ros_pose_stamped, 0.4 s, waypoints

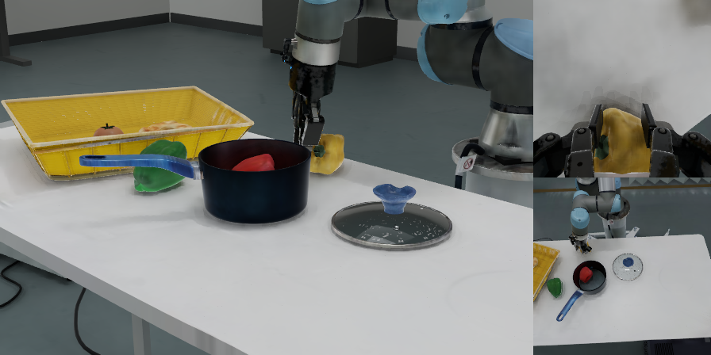R 434 30 40, 7 -22 -97, -10 -97 21, 41. Camera 835 1411 479, -23 -92 -32, -97 24 -1
pose: {position: {x: 0.4337, y: 0.0296, z: 0.0404}, orientation: {x: 0.992, y: -0.044, z: 0.040, w: 0.109}}
gripper: {position: 0.0405}

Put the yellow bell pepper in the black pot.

pose: {position: {x: 0.4291, y: 0.0308, z: 0.0399}, orientation: {x: 0.992, y: -0.044, z: 0.038, w: 0.110}}
gripper: {position: 0.0400}
